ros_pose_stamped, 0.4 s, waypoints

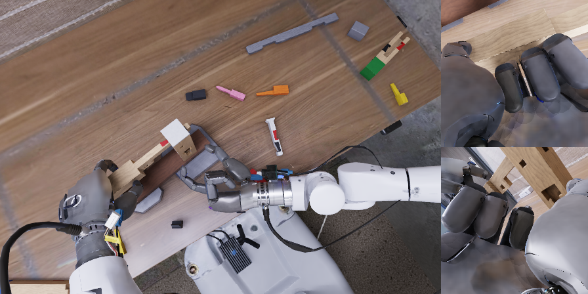R 509 -12 131, 99 17 4, 17 -98 -3, 62, tips -28 -128 240, -27 -197 240, -4 -138 138, 19 -142 130, 32 -145 124. L 540 136 188, 11 -24 -97, 90 43 0, 37, tips -50 144 230, -48 189 231, -18 138 131, 4 142 127, 22 145 123. Camera 386 2 768, 18 -11 -98, -54 -84 0
right_pose: {position: {x: 0.5091, y: -0.0120, z: 0.1311}, orientation: {x: -0.693, y: -0.047, z: -0.716, w: 0.073}}
right_gripper: {position: 0.0616}
right_thumb: {thumb_x: -0.0280, thumb_y: -0.1281, thumb_z: 0.2401}
right_index: {index_x: -0.0268, index_y: -0.1972, index_z: 0.2398}
right_middle: {middle_x: -0.0040, middle_y: -0.1381, middle_z: 0.1384}
right_ring: {ring_x: 0.0186, ring_y: -0.1419, ring_z: 0.1300}
right_little: {little_x: 0.0325, little_y: -0.1451, little_z: 0.1239}
left_pose: {position: {x: 0.5397, y: 0.1358, z: 0.1882}, orientation: {x: 0.530, y: 0.838, z: -0.070, w: 0.111}}
left_gripper: {position: 0.0371}
left_thumb: {thumb_x: -0.0502, thumb_y: 0.1441, thumb_z: 0.2298}
left_index: {index_x: -0.0484, index_y: 0.1894, index_z: 0.2307}
left_middle: {middle_x: -0.0184, middle_y: 0.1383, middle_z: 0.1306}
left_ring: {ring_x: 0.0043, ring_y: 0.1419, ring_z: 0.1270}
left_little: {little_x: 0.0224, little_y: 0.1446, little_z: 0.1232}

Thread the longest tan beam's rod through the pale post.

right_pose: {position: {x: 0.5092, y: -0.0118, z: 0.1312}, orientation: {x: -0.693, y: -0.047, z: -0.716, w: 0.073}}
right_gripper: {position: 0.0640}
right_thumb: {thumb_x: -0.0279, thumb_y: -0.1283, thumb_z: 0.2401}
right_index: {index_x: -0.0266, index_y: -0.1967, index_z: 0.2397}
left_pose: {position: {x: 0.5413, y: 0.1239, z: 0.1884}, orientation: {x: 0.530, y: 0.838, z: -0.070, w: 0.110}}
left_gripper: {position: 0.0000}
left_thumb: {thumb_x: -0.0500, thumb_y: 0.1442, thumb_z: 0.2297}
left_little: {little_x: 0.0223, little_y: 0.1447, little_z: 0.1231}
